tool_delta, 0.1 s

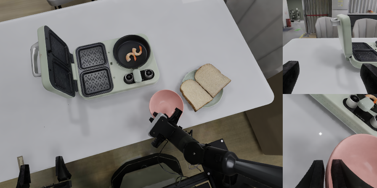R 46 672 120, -50 64 58, 57 -26 78, 8. L -304 581 -39, -23 4 97, 97 4 23, 83. Camera 763, -1 95 31, 100 1 0

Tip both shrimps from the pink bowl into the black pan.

R485482506508495496492
